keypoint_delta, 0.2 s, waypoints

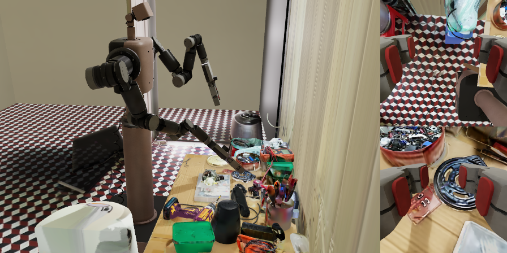R 268 883 1745, 66 71 24, 34 0 -94, 58. L 176 627 2184, 32 95 -4, -11 0 -99, 106. Camera 915, 0 34 94, 100 0 0

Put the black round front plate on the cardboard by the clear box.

R500500501502502494499501503 L500500500
